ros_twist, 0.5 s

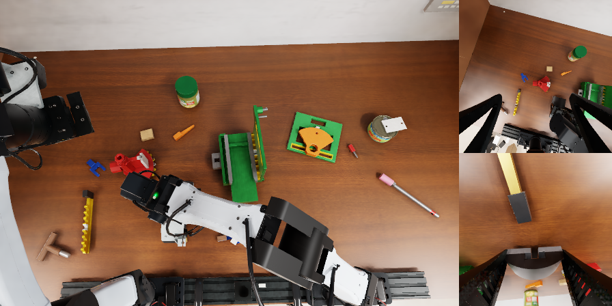R 223 171 25, 21 7 -97, 1 100 7, 78. L 306 335 334, 47 14 -87, 29 -96 0, 97. Camera 67 31 785, 36 0 -93, -2 -100 -1

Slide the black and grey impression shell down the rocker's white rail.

right_twist: {linear: {x: 0.043, y: 0.035, z: 0.111}, angular: {x: 0.38, y: 0.46, z: -0.39}}
right_gripper: {position: 0.037}
left_twist: {linear: {x: -0.001, y: -0.001, z: 0.008}, angular: {x: 0.01, y: -0.04, z: 0.00}}
left_gripper: {position: 0.097}
